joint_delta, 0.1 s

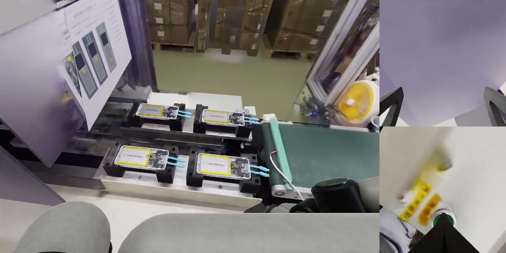R joints -69 64 -119 -134 -6 25 -29, 167 -90 151, -16 30 -94, 89 46 -1, 0. L joints 44 17 125 -132 27 -37 -84, 162 463 503, 91 25 -32, -34 3 -94, 89. Torso joints 668. Base. Camera 62 59 676, 69 -1 -72, 0 -100 1

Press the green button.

R501500501500500502500501 B500500500
